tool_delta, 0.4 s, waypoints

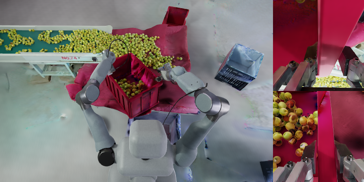R 164 1005 710, -37 83 42, 82 8 57, 27. L -296 1025 819, -32 89 32, -82 -9 -57, 26. Camera 1624, 0 86 51, 100 0 0

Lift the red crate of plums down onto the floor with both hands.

R521522513508499486499 L529530491494502485499
